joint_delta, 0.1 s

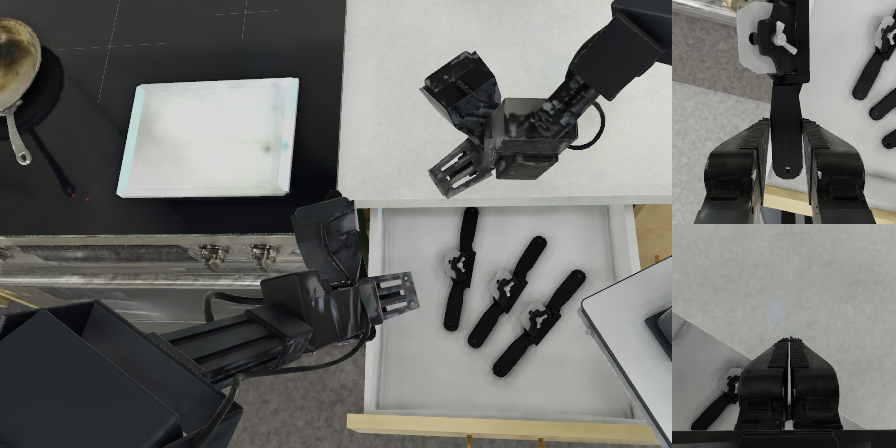R joints 22 21 53 47 -20 -36, 329 -217 81, 51 -7 -86, 8 -99 13, 0. L joints -61 25 39 49 19 -92, 213 7 76, 29 -8 -95, -23 -97 2, 24. Camera 2 3 850, 39 -2 -92, -42 -90 -16

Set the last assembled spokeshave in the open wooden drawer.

L428543466479536431488
